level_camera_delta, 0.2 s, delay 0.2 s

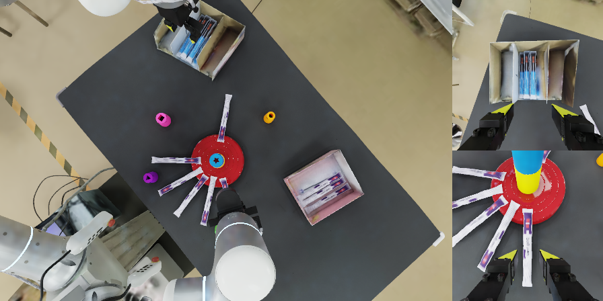R 16 786 -134, -5 99 14, 96 1 29, 34. L -118 692 365, 0 100 0, 86 0 -51, 59. Camera 845, 0 100 5, 100 0 0

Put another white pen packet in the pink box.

R497508501500499500501 L500500500500500500501
